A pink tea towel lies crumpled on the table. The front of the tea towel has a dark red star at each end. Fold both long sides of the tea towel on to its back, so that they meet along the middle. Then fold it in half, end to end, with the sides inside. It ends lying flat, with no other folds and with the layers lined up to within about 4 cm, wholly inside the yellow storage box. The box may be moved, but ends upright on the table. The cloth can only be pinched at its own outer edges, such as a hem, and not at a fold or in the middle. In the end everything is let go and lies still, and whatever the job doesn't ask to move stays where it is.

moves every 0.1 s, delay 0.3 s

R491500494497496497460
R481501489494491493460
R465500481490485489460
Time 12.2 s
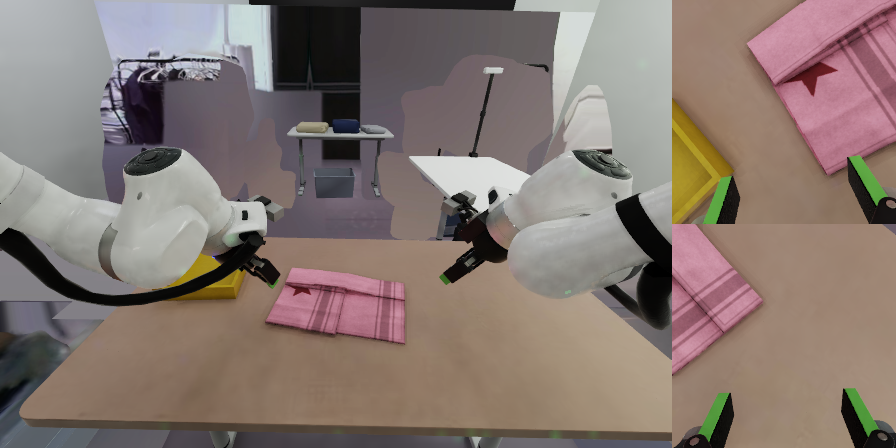C527 R569596382482585550579483558087e614486258 L458598380518587545584510447087e410486260

R457500476487481486461
R451506473485478485472
R451509475484477486482
R453515476484478489492
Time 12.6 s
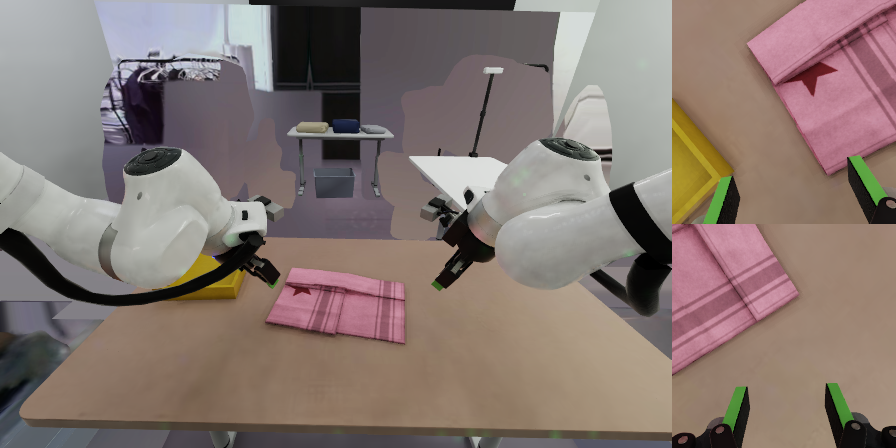C527 R556597374486593534562481576054e612486261 L458598380518587545584510447087e410486260

R453516476484478490500
R464514481487483493500
R474510487491488495500
R491503496496494498500
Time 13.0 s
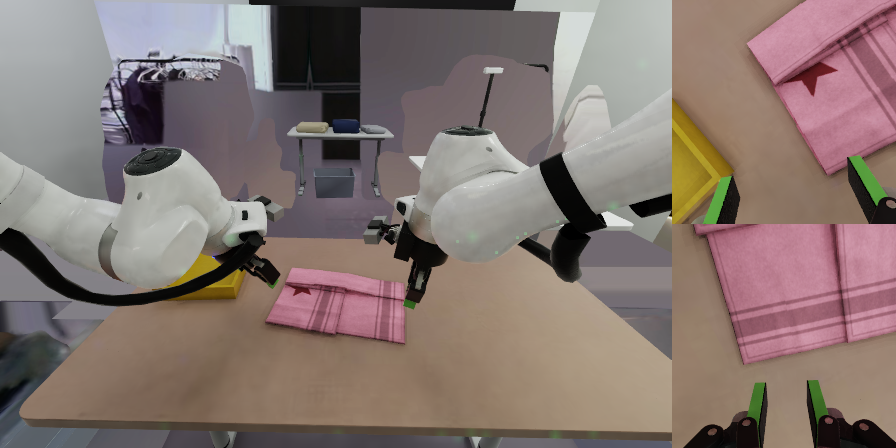C527 R535603362496600508528493596035e605487271 L458598380518587545584510447087e410486260

R497500498
hold
hold
hold
